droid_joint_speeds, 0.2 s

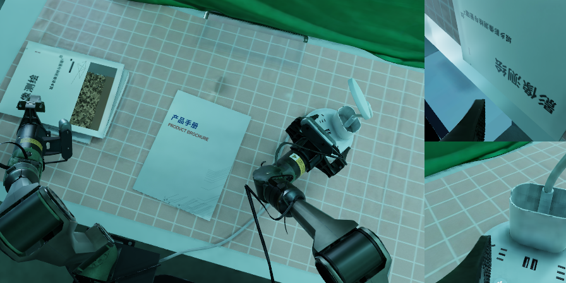R joints 50 118 -65 99 -68 -43, 404 -136 106, 79 -49 -38, -54 -84 -3, 98. L joints 55 83 -26 52 -26 76, 246 544 94, 68 45 -58, -65 0 -76, 95. Camera 23 31 1032, 29 9 -95, 30 -96 0

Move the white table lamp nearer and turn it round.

[0.00, 0.00, 0.00, 0.00, 0.00, 0.00, 0.00, -0.03, -0.01, 0.00, -0.03, 0.01, 0.03, 0.04]
